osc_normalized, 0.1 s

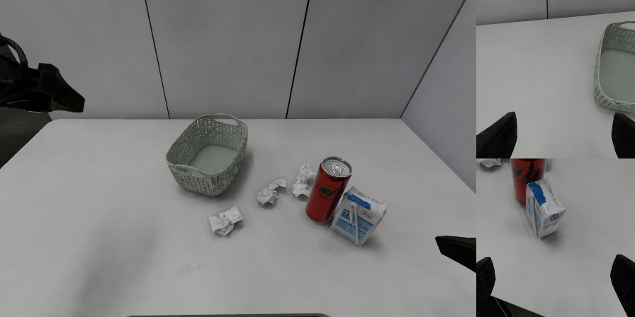R 159 -280 212, 65 15 -75, 39 -91 16, 87. L 310 248 281, 67 -12 -73, -14 -99 3, 70. Camera 20 -9 441, 74 0 -68, 0 -100 1

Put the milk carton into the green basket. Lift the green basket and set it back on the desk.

[0.014, 0.007, -0.009, 0.002, 0.011, 0.020, -0.74, 0.028, -0.015, -0.022, -0.006, 0.007, -0.007, -0.40]
